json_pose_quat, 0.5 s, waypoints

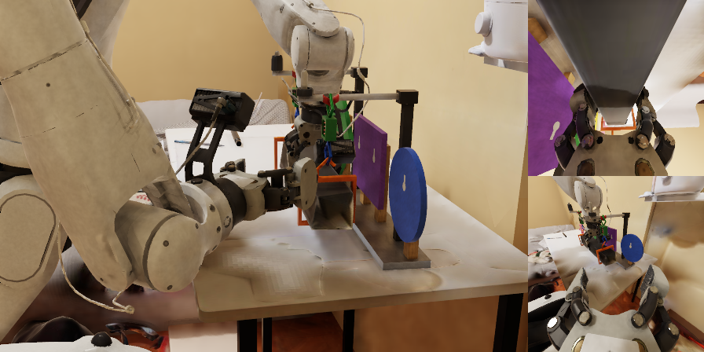R 313 -346 215, 63 77 7, 77 -63 2, 100. L 424 48 91, -3 18 -98, -100 -4 2, 68. Camera 215 -1115 445, 10 95 -29, 99 -10 0
{"right": {"position": [0.313, -0.346, 0.215], "rotation": [0.309, -0.612, -0.297, -0.665], "gripper": 0.100}, "left": {"position": [0.424, 0.048, 0.091], "rotation": [0.056, -0.717, 0.691, 0.071], "gripper": 0.068}}

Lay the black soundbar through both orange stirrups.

{"left": {"position": [0.423, 0.047, 0.082], "rotation": [0.054, -0.717, 0.691, 0.073], "gripper": 0.085}}
